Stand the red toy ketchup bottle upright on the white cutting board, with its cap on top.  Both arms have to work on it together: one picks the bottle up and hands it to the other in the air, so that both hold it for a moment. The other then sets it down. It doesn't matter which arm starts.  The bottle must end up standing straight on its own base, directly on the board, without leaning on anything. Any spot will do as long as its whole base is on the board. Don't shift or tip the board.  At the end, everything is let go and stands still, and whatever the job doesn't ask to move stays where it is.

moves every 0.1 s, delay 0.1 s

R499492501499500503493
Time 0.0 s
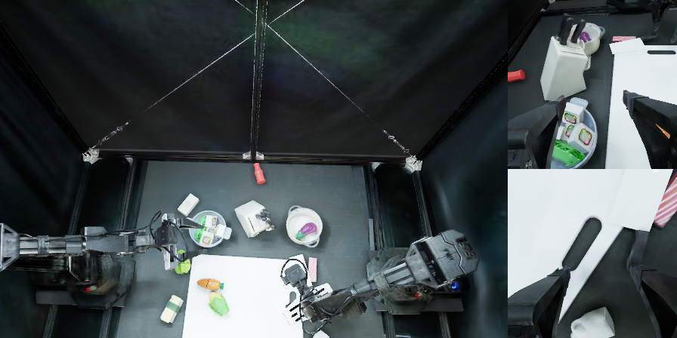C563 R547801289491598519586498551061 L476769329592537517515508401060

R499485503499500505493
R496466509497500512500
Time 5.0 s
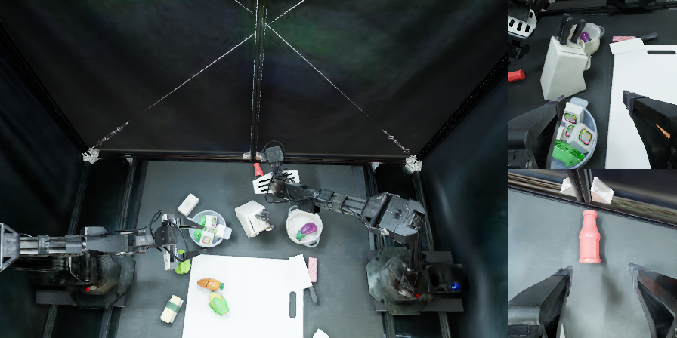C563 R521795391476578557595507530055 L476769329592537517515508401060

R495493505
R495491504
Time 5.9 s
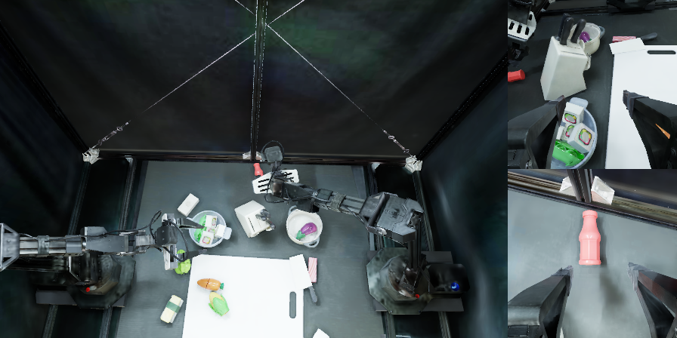C563 R521796392475578557595507531055 L476769329592537517515508401060

R495490503
R495490503
R495490503
R495490503
R496491502
R497492502
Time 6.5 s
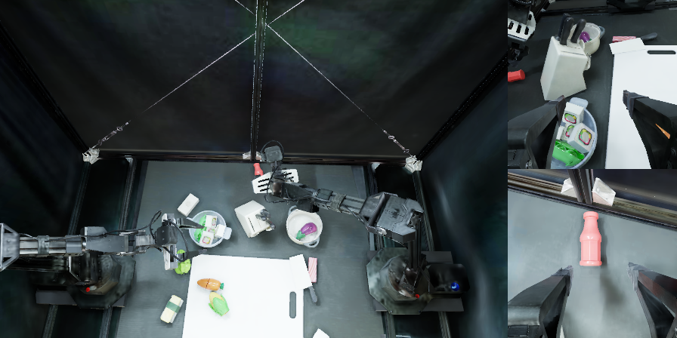C563 R521796392475578557595507531055 L476769329592537517515508401060

R498493502
R498493502
R498493501
R498493501
R498493501
R498493501
R498493501
R498494501
R498494501
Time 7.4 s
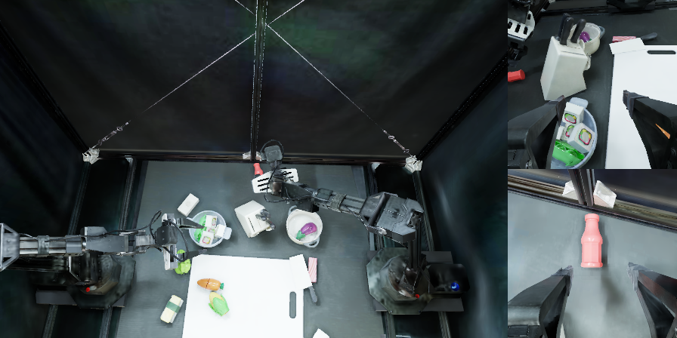C563 R520795392474578558595508531055 L476769329592537517515508401060

R499495500
R499495500
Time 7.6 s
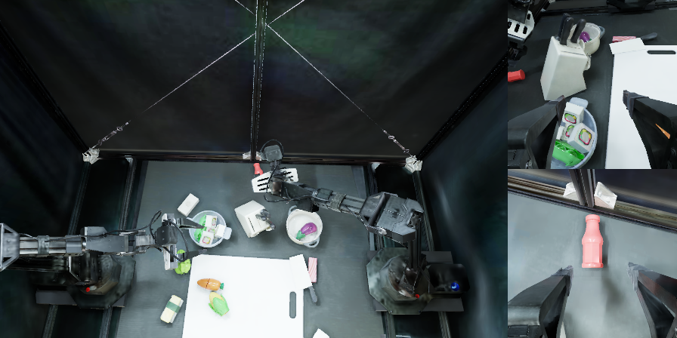C563 R520795393474577558595508531055 L476769329592537517515508401060

R499495500
R499495500
R499495500
R499496500
R499497500
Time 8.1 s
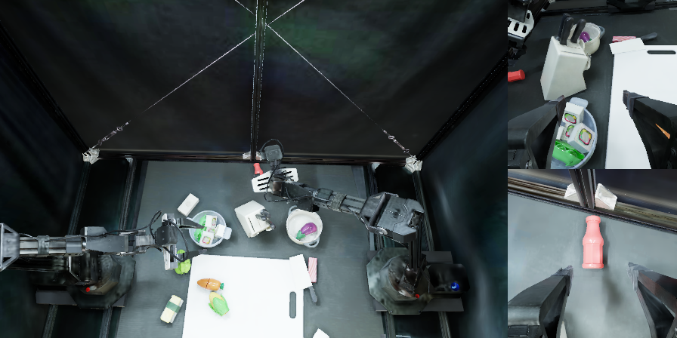C563 R520794393474577558595508531055 L476769329592537517515508401060

hold
hold
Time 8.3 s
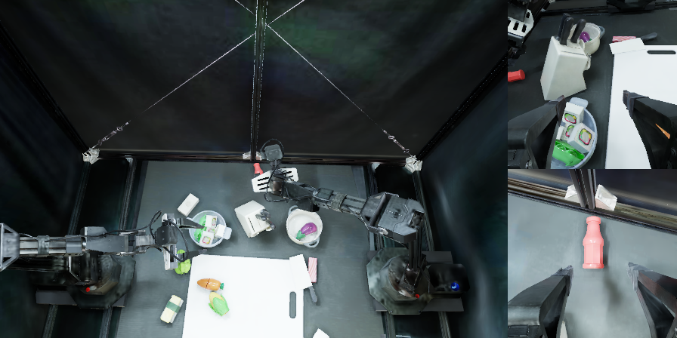C563 R520794393474577558595509531055 L476769329592537517515508401060

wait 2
R496508503
R492516506
R492525507
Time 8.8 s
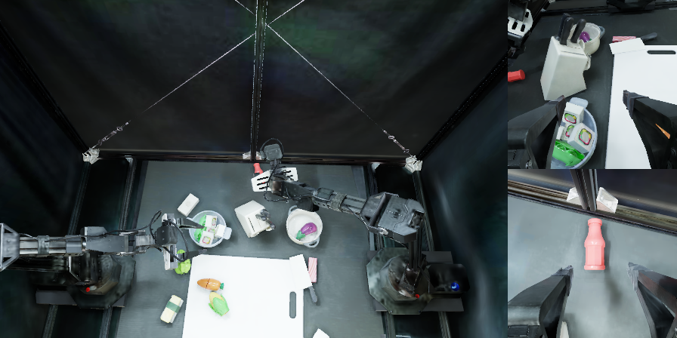C563 R518794394473576559594510531055 L476769329592537517515508401060

R495530507
R498528506
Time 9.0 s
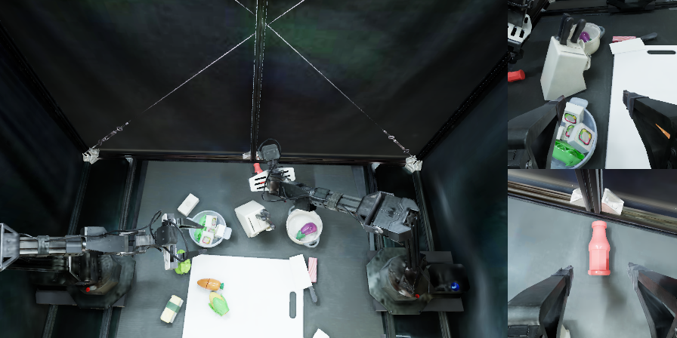C563 R517796394473576559594510531055 L476769329592537517515508401060

R499524506
R500522505
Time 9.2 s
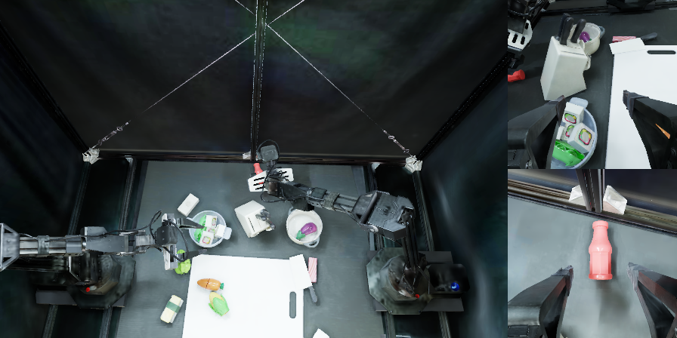C563 R517800396473576559594510532055 L476769329591537517515508401060

R500519504
R500516503
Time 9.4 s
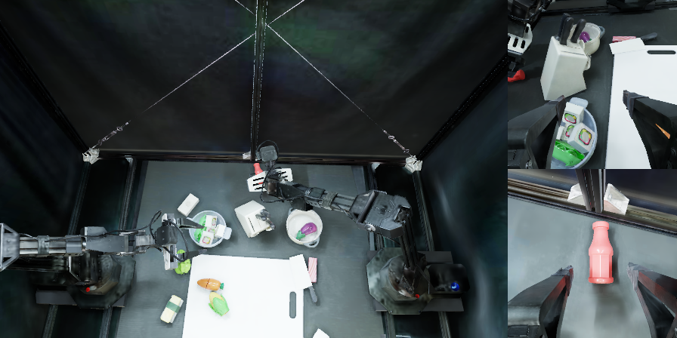C563 R516801396473576559594510532055 L476769329591537517515508401060

R501515502
R502516502
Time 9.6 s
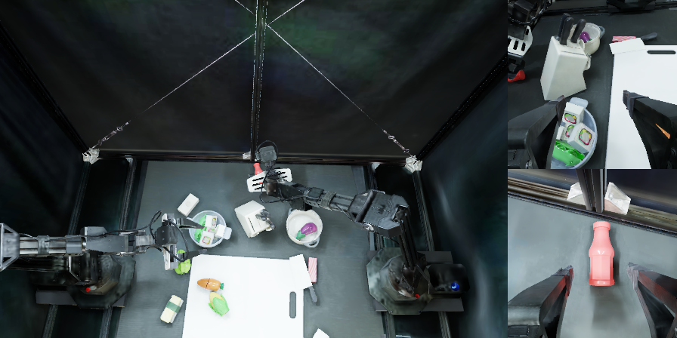C563 R516803397473576559594509532055 L476769329591537517515508401060

R502516502
R501515502
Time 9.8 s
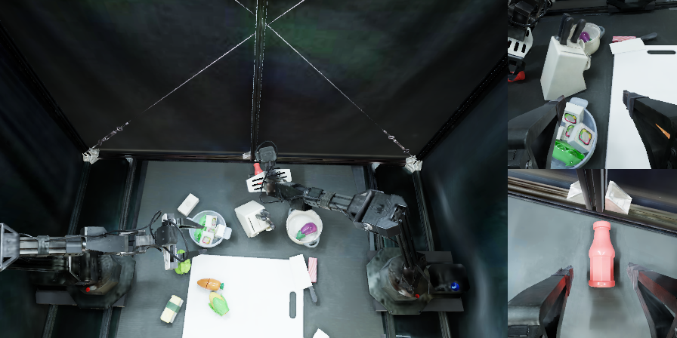C563 R516804397473576559594509532055 L476769329591537517515508401060

R502516502
R503513502
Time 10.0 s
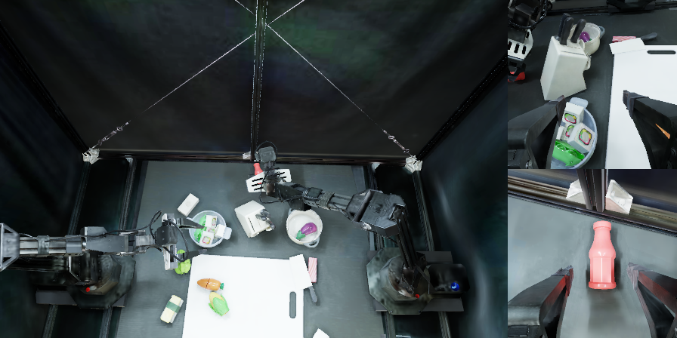C563 R515805397473576559594509532055 L476769329591537517515508401060

R503511501
R503511501
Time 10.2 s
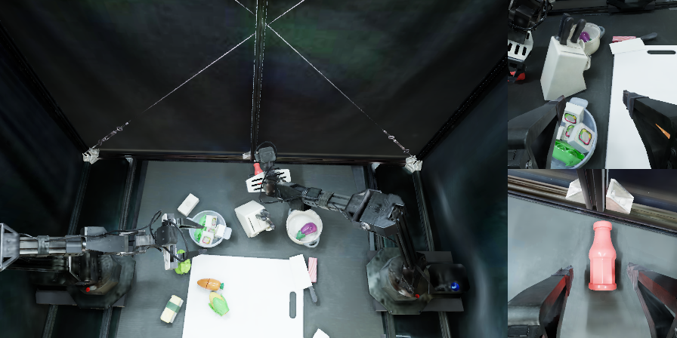C563 R515805397473576559594509532055 L476769329591537517515508401060

R503511500
R503510500
R503510500
R503510500
R503510500
